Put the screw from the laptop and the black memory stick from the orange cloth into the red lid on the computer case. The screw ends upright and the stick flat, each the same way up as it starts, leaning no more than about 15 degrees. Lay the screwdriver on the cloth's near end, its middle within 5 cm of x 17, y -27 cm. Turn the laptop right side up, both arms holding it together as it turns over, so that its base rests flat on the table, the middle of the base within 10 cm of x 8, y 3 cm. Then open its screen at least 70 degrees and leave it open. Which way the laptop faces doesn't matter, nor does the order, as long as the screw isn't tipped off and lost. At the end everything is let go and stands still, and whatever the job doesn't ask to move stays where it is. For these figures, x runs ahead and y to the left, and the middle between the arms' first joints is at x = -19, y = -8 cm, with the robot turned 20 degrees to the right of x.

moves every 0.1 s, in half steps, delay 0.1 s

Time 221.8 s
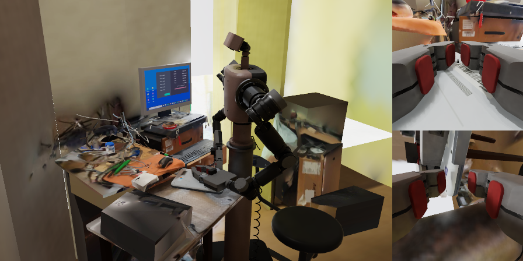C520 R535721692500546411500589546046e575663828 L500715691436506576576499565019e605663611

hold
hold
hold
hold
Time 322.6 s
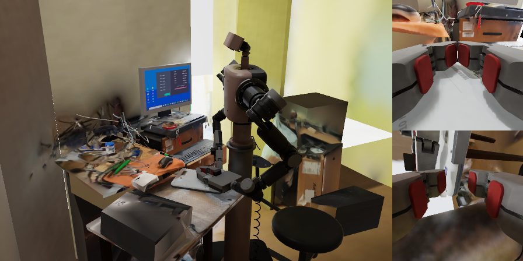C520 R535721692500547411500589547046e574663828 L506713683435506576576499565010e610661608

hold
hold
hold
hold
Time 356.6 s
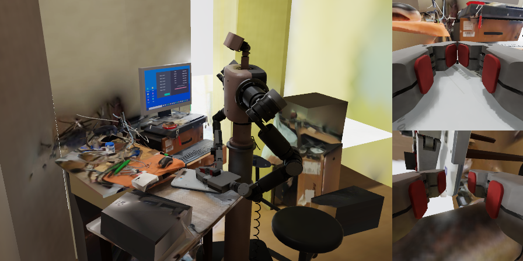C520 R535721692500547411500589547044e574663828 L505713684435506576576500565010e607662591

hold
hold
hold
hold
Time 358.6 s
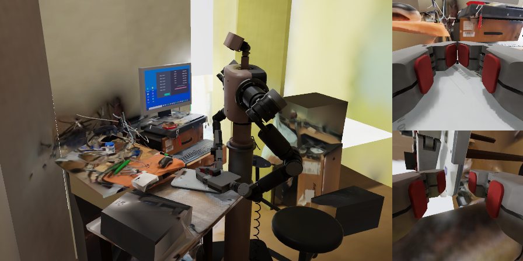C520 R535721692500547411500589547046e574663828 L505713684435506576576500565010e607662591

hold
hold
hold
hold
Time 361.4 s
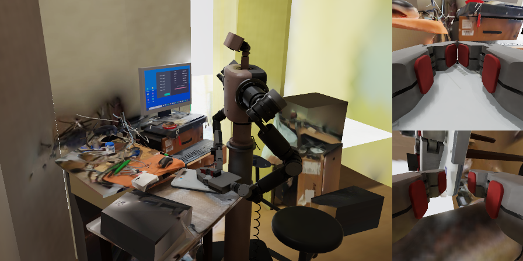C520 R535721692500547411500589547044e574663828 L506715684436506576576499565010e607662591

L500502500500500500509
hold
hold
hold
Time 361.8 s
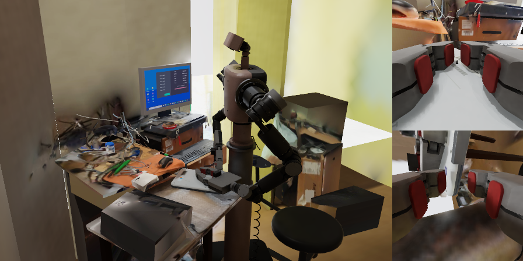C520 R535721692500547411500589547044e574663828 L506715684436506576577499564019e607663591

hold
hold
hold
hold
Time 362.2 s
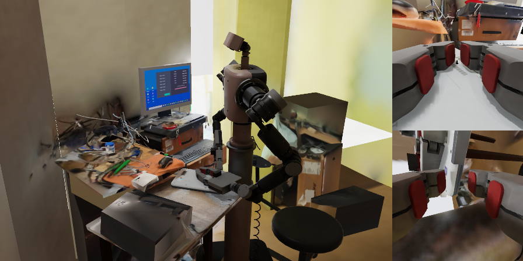C520 R535721692500547411500589547045e574663828 L506715684436506576577499564018e607663591

hold
hold
hold
hold
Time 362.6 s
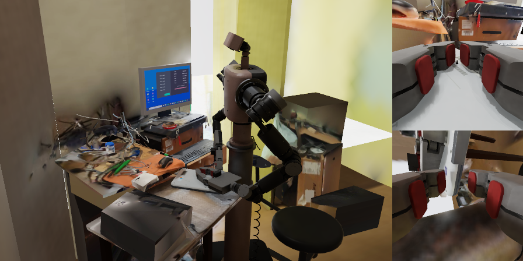C520 R535721692500547411500589547045e574663828 L506715684436506576577499564018e607663591

hold
hold
hold
hold
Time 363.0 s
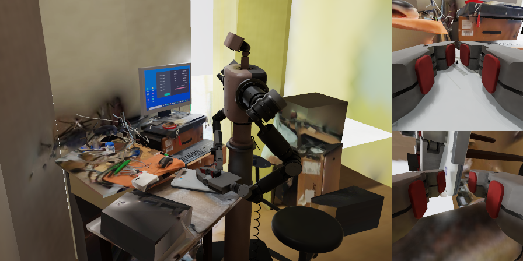C520 R535721692500547411500589547046e574663828 L506715684436506576577499564018e607663591

hold
hold
hold
hold
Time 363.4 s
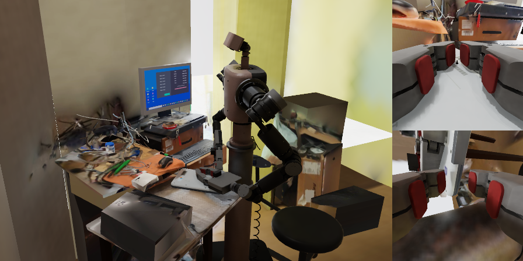C520 R535721692500547411500589547047e574663828 L506715684436506576577499564018e607663591

hold
hold
hold
hold
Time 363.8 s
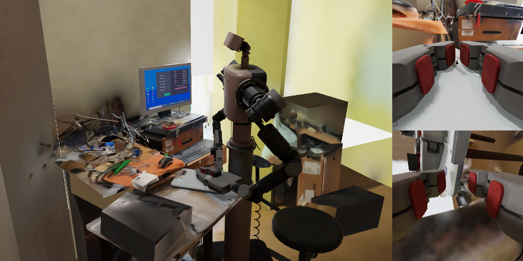C520 R535721692500547411500589547046e574663828 L506715684436506576577499564018e607663591

hold
hold
hold
hold
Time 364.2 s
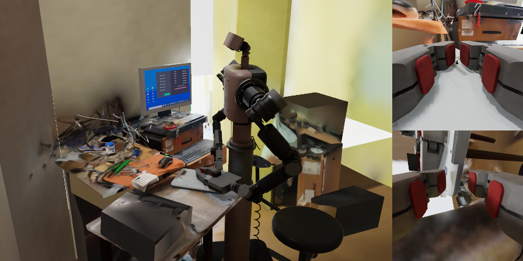C520 R535721692500547411500589547046e574663828 L506715684436506576577499564018e607663591

hold
hold
hold
hold
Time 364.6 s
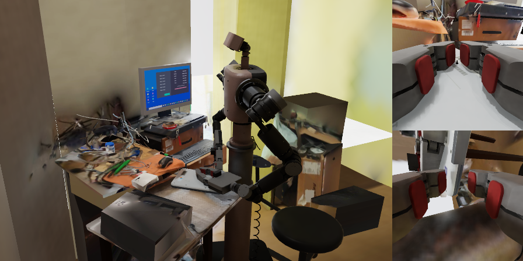C520 R535721692500547411500589547044e574663828 L506715684436506576577499564018e607663591

hold
hold
hold
hold
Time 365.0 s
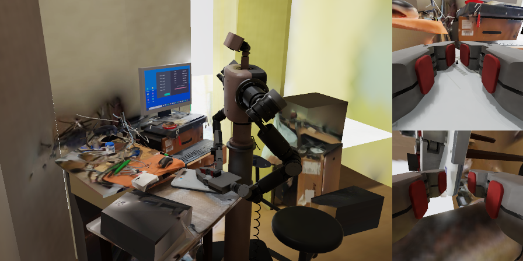C520 R535721692500547411500589547044e574663828 L506715684436506576577499564018e607663591

hold
hold
hold
hold
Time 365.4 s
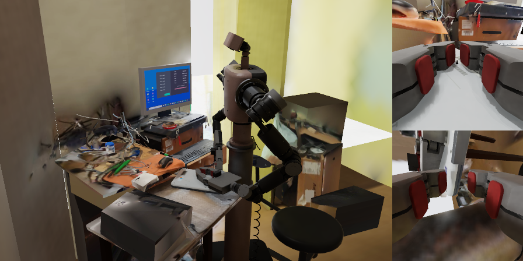C520 R535721692500547411500589547043e574663828 L506715684436506576577499564018e607663591

hold
L502500498
L502500496
L502500496
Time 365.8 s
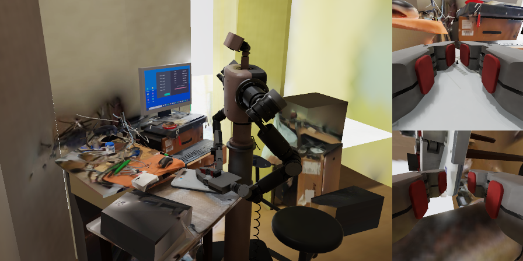C520 R535721692500547411500589547044e574663828 L506715684436506576576500564018e607663591

L504500496
L502500496
L502498496
L504498496
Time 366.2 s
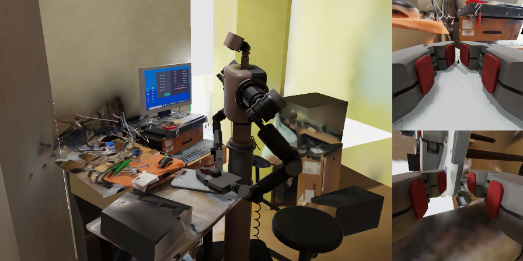C520 R535721692500547411500589547044e574663828 L506715683435506576576500565018e607662591

L504500496
L502500496
L502500496
L502502498
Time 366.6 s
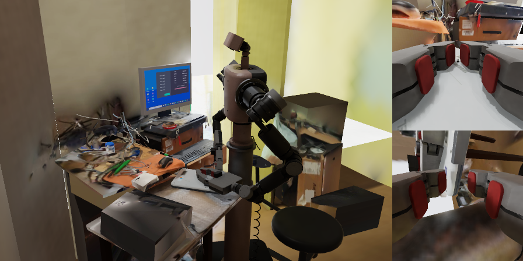C520 R535721692500547411500589547044e574663828 L507715683435506576576500565018e607662591

L500506500
L500504500
hold
hold
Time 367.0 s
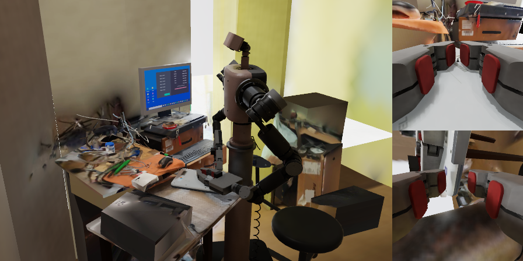C520 R535721692500547411500589547045e574663828 L507715683436506576576500564018e607662590

hold
hold
hold
hold
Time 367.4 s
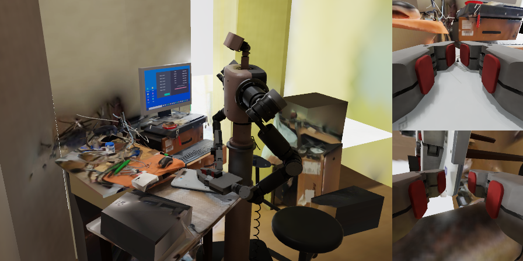C520 R535721692500547411500589547045e574663828 L507715683436506576576500564018e607662590

hold
hold
hold
hold
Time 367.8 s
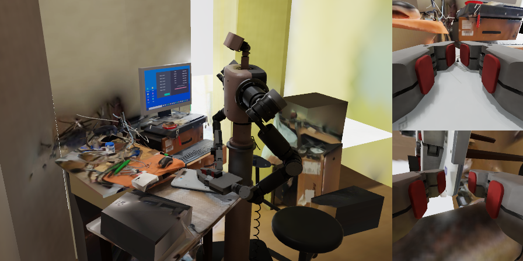C520 R535721692500547411500589547046e574663828 L507715683436506576576500564018e607662590

hold
hold
hold
hold
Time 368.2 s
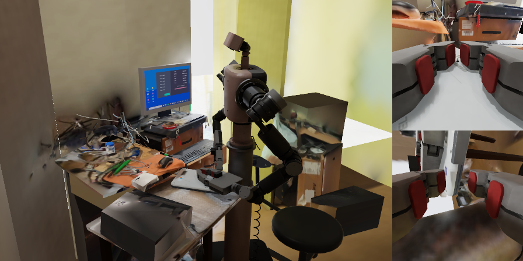C520 R535721692500547411500589547047e574663828 L507715683436506576576500564018e607662590

hold
hold
hold
hold
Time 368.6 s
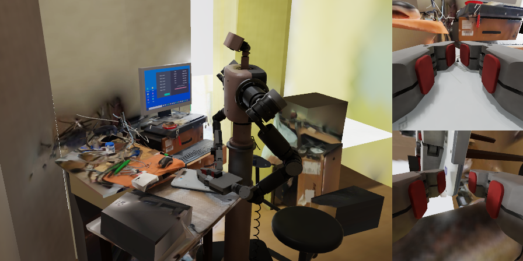C520 R535721692500547411500589547046e574663828 L507715683436506576576500564018e607662590

hold
hold
hold
hold
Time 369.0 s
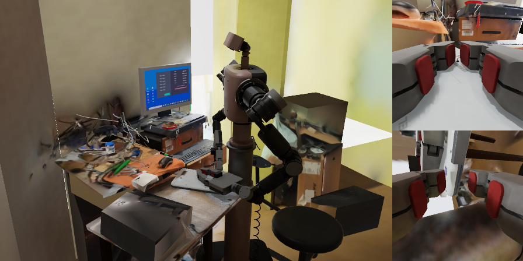C520 R535721692500547411500589547046e574663828 L507715683436506576576500564018e607662590

hold
hold
hold
hold
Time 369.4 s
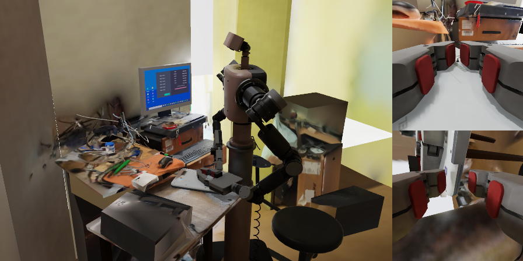C520 R535721692500547411500589547046e574663828 L507715683436506576576500564018e607662590

hold
hold
hold
hold
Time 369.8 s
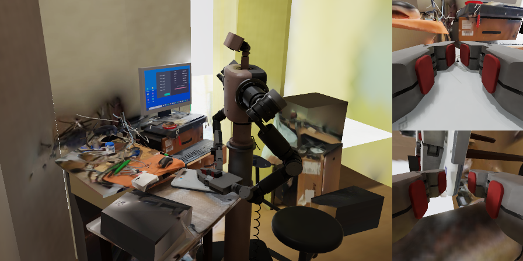C520 R535721692500547411500589547046e574663828 L507715683436506576576500564018e607662590

hold
hold
hold
hold
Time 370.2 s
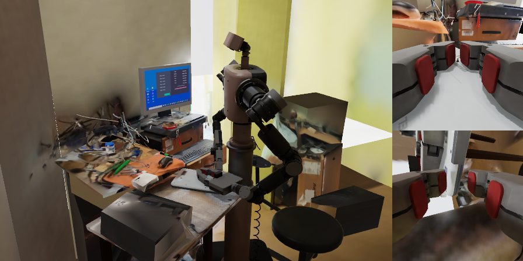C520 R535721692500547411500589547043e574663828 L507715683436506576576500564018e607662590

hold
hold
hold
hold
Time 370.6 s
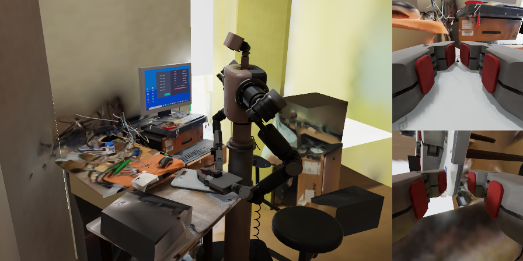C520 R535721692500547411500589547045e574663828 L507715683436506576576500564018e607662590

hold
hold
hold
hold
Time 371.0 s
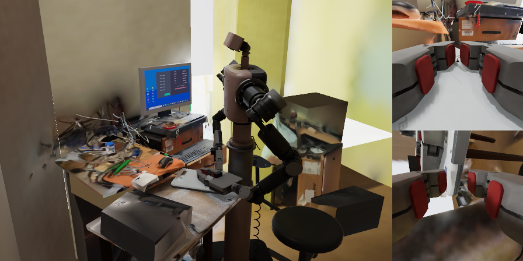C520 R535721692500547411500589547044e574663828 L507715683436506576576500564018e607662590

hold
hold
hold
hold
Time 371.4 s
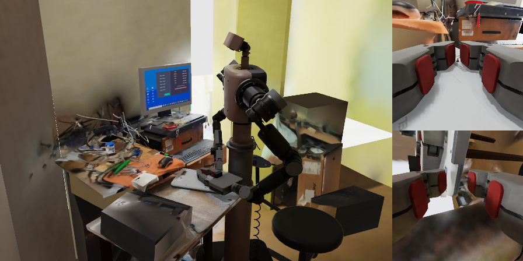C520 R535721692500547411500589547044e574663828 L507715683436506576576500564018e607662590

hold
hold
hold
hold
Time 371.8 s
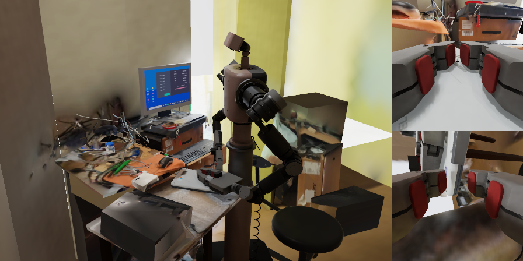C520 R535721692500547411500589547044e574663828 L507715683436506576576500564018e607662590

hold
hold
hold
hold
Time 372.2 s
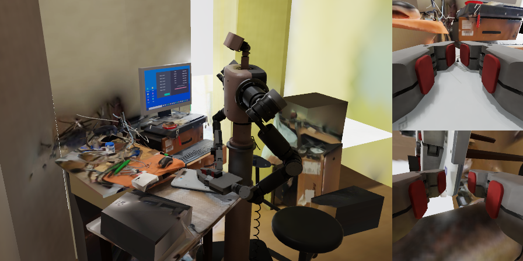C520 R535721692500547411500589547044e574663828 L507715683436506576576500564018e607662590

hold
L500498500
L500496502
L500500502
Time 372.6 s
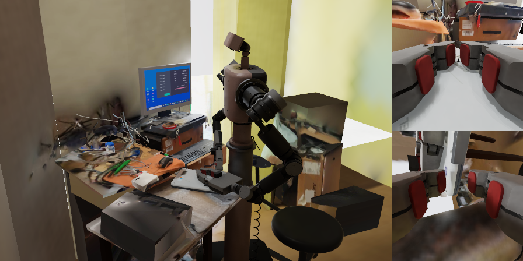C520 R535721692500547411500589547045e574663828 L507715682435506576576500565018e607662590

hold
hold
hold
hold
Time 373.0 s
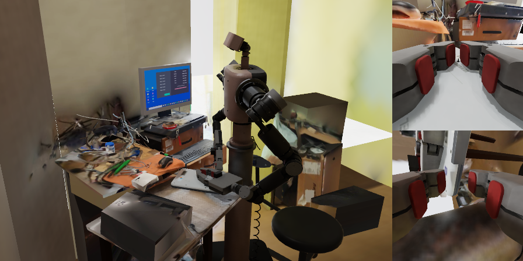C520 R535721692500547411500589547045e574663828 L507715683435506576576500565018e607662591

hold
hold
hold
hold
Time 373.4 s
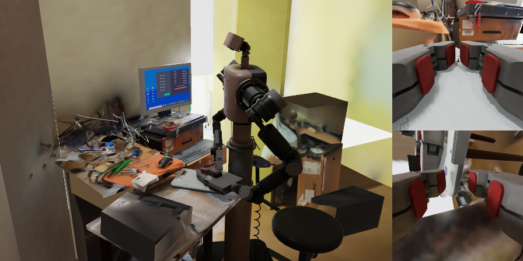C520 R535721692500547411500589547047e574663828 L507715683435506576576500565018e607662591

hold
hold
hold
hold
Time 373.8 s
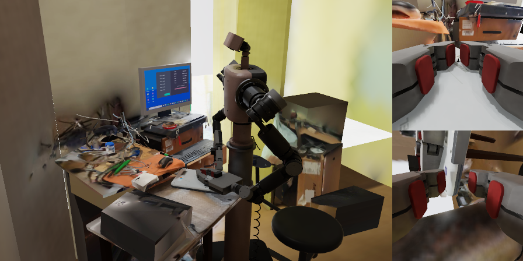C520 R535721692500547411500589547046e574663828 L507715683435506576576500565018e607662591

hold
hold
hold
hold
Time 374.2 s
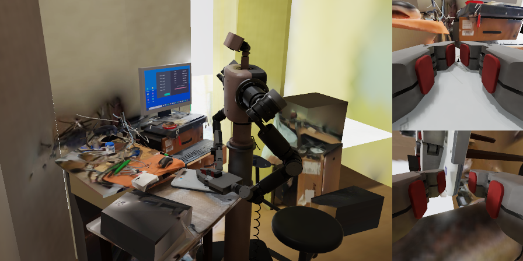C520 R535721692500547411500589547046e574663828 L507715683435506576576500565018e607662591

hold
hold
hold
hold
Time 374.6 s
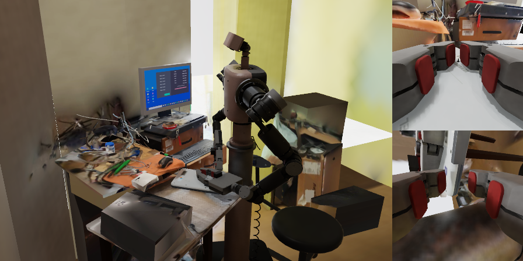C520 R535721692500547411500589547046e574663828 L507715683435506576576500565018e607662591

hold
hold
hold
hold
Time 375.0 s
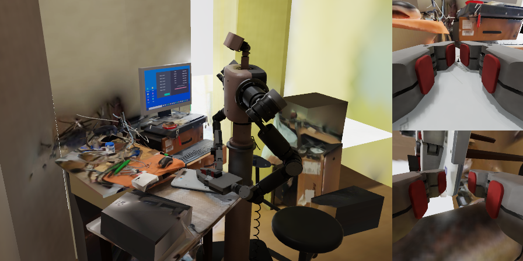C520 R535721692500547411500589547046e574663828 L507715683435506576576500565018e607662591

hold
hold
hold
hold
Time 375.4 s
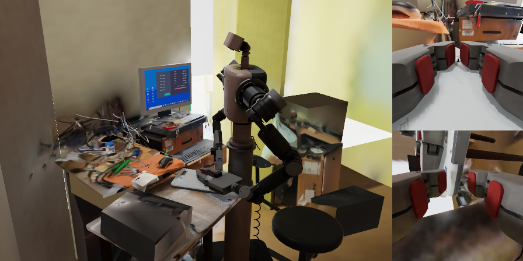C520 R535721692500547411500589547045e574663828 L507715683435506576576500565018e607662591

hold
hold
hold
hold
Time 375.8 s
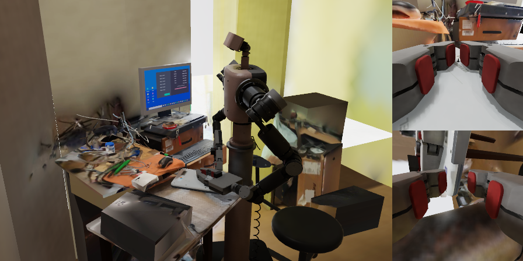C520 R535721692500547411500589547043e574663828 L507715683435506576576500565018e607662591

hold
hold
hold
hold
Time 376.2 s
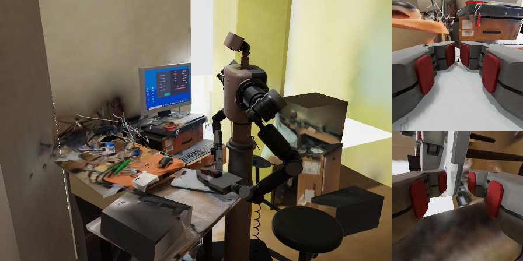C520 R535721692500547411500589547044e574663828 L507715683435506576576500565018e607662591

hold
hold
hold
hold
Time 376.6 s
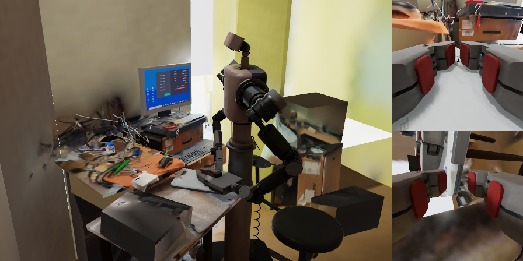C520 R535721692500547411500589547044e574663828 L507715683435506576576500565018e607662591

hold
hold
hold
hold
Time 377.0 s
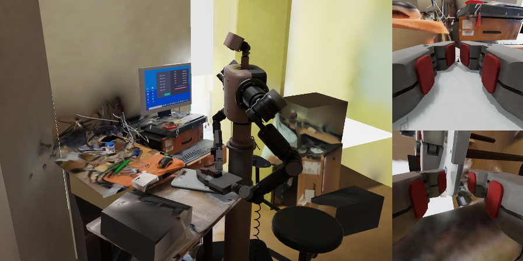C520 R535721692500547411500588547044e574663828 L507715683435506576576500565018e607662591

hold
hold
hold
hold
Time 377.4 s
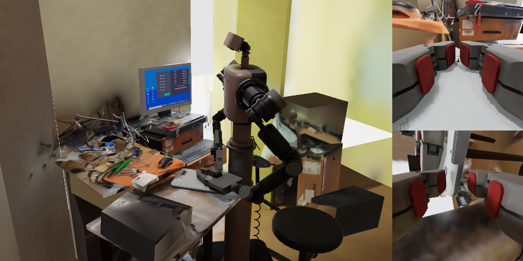C520 R535721692500547412500588547045e574663828 L507715683435506576576500565018e607662591

hold
hold
hold
hold
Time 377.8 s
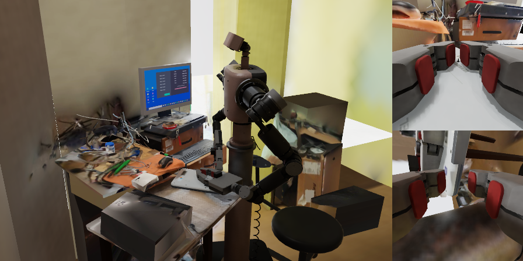C520 R535721692500547411500589547045e574663828 L507715683435506576576500565018e607662591

hold
hold
hold
hold
